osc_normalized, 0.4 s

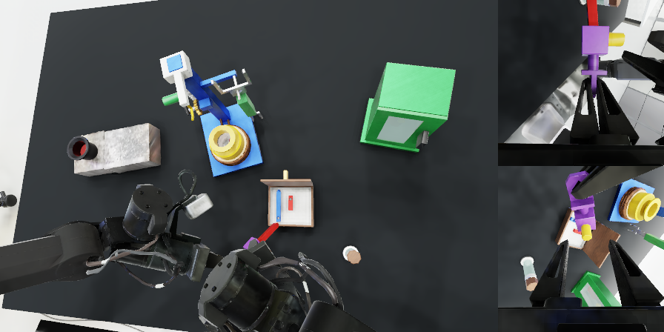R 251 -87 173, 36 33 -87, 74 47 48, 43. L 227 -36 146, -20 -80 -57, -8 -56 82, 5. Camera 302 -190 703, 17 24 -96, 5 -97 -23

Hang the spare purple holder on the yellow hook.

[-0.032, 0.044, -0.023, -0.093, -0.043, 0.147, 0.07, 0.001, 0.000, -0.003, 0.000, -0.007, 0.000, 1.00]
